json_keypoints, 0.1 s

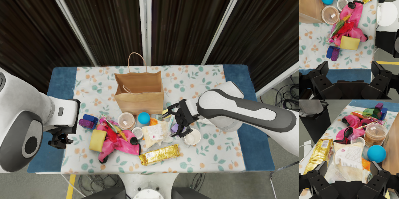R 388 -92 119, -27 73 -63, 94 34 -1, 85. L 332 252 316, 2 -1 -100, -100 -1 -2, 85. Camera 199 -32 896, 38 3 -92, 1 -100 -3
{"right": {"points": [420.7, -179.3, 195.1, 338.9, -110.2, 119.8, 437.2, -74.0, 118.9]}, "left": {"points": [329.4, 253.3, 435.6, 279.1, 251.6, 314.7, 383.9, 253.0, 316.6]}}

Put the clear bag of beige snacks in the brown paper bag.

{"right": {"points": [424.2, -176.8, 190.2, 339.8, -111.2, 114.5, 436.4, -70.5, 114.7]}}
